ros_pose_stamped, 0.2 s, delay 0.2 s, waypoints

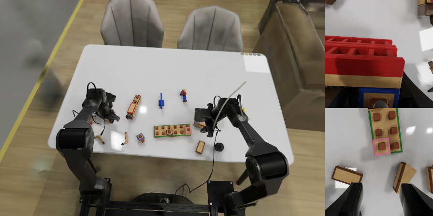R 310 -152 126, 5 26 -97, 100 -3 4, 41. L 334 321 76, 2 3 -100, -37 -93 -4, 31. Camera -101 13 960, 51 4 -86, 7 -100 0
right_pose: {position: {x: 0.3099, y: -0.1520, z: 0.1261}, orientation: {x: -0.710, y: -0.692, z: -0.108, w: 0.075}}
right_gripper: {position: 0.0410}
left_pose: {position: {x: 0.3337, y: 0.3211, z: 0.0757}, orientation: {x: -0.982, y: 0.189, z: -0.006, w: 0.019}}
left_gripper: {position: 0.0311}

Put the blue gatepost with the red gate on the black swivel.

right_pose: {position: {x: 0.3099, y: -0.1521, z: 0.1258}, orientation: {x: -0.711, y: -0.690, z: -0.109, w: 0.075}}
right_gripper: {position: 0.0420}
left_pose: {position: {x: 0.2919, y: 0.2765, z: 0.1377}, orientation: {x: -0.995, y: 0.040, z: -0.073, w: 0.059}}
left_gripper: {position: 0.0000}
